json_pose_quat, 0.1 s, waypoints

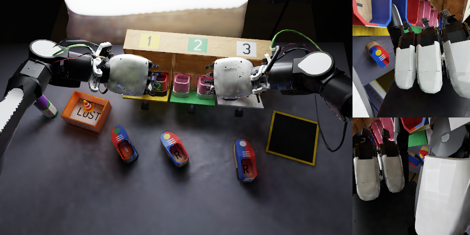R 549 -87 89, -1 0 -100, -10 -100 0, 39, tips 39 103 69, 43 40 74, 22 73 5, 37 71 -9, 48 71 -25. L 558 166 91, -6 -1 -100, -9 -100 1, 37, tips 44 -103 71, 44 -39 74, 22 -72 11, 34 -72 -3, 47 -70 -18. Camera 173 51 726, 40 1 -92, 2 -100 0
{"right": {"position": [0.549, -0.087, 0.089], "rotation": [0.000, 0.999, -0.048, -0.003], "gripper": 0.039, "thumb": [0.039, 0.103, 0.069], "index": [0.043, 0.040, 0.074], "middle": [0.022, 0.073, 0.005], "ring": [0.037, 0.071, -0.009], "little": [0.048, 0.071, -0.025]}, "left": {"position": [0.558, 0.166, 0.091], "rotation": [0.004, 0.998, -0.047, -0.032], "gripper": 0.037, "thumb": [0.044, -0.103, 0.071], "index": [0.044, -0.039, 0.074], "middle": [0.022, -0.072, 0.011], "ring": [0.034, -0.072, -0.003], "little": [0.047, -0.070, -0.018]}}

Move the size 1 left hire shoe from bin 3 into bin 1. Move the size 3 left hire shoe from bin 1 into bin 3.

{"right": {"position": [0.479, -0.078, 0.149], "rotation": [-0.007, 0.999, -0.044, -0.002], "gripper": 0.020}, "left": {"position": [0.487, 0.185, 0.141], "rotation": [0.006, 0.998, -0.053, -0.036], "gripper": 0.020}}
